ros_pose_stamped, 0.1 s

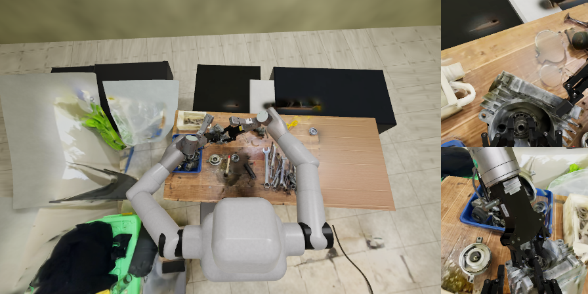R 507 27 145, -12 84 -53, 99 14 0, 40. L 532 82 100, 48 -47 -74, -54 -82 18, 18. Camera 75 59 1220, 32 -1 -95, -6 -100 -1
right_pose: {position: {x: 0.5073, y: 0.0271, z: 0.1449}, orientation: {x: -0.571, y: -0.661, z: -0.318, w: 0.367}}
right_gripper: {position: 0.0399}
left_pose: {position: {x: 0.5318, y: 0.0816, z: 0.1004}, orientation: {x: 0.904, y: -0.236, z: 0.310, w: 0.179}}
left_gripper: {position: 0.0182}

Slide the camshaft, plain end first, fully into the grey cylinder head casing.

right_pose: {position: {x: 0.5066, y: 0.0235, z: 0.1400}, orientation: {x: -0.577, y: -0.662, z: -0.312, w: 0.364}}
right_gripper: {position: 0.0407}
left_pose: {position: {x: 0.5318, y: 0.0817, z: 0.1004}, orientation: {x: 0.904, y: -0.236, z: 0.310, w: 0.179}}
left_gripper: {position: 0.0314}
